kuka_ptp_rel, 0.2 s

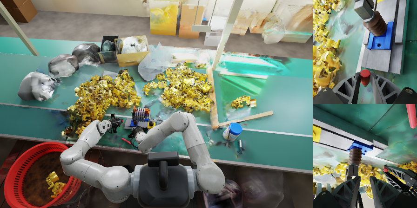R joints 10 -103 -45 -94 -40 28 51, 438 169 151, 74 29 -61, -38 92 -2, 18. L joints 24 -26 8 -76 -18 -13 -22, 523 289 90, 52 -48 -71, -83 -7 -56, 14. Camera -119 31 1310, 54 -2 -84, -5 -100 -1

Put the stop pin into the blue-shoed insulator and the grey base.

R: GRIP(17.8)
L: PTP_REL {A1 2.90, A2 -1.21, A3 -2.41, A4 2.03, A5 -15.32, A6 -0.03, A7 -2.95}
L: GRIP(0.0)
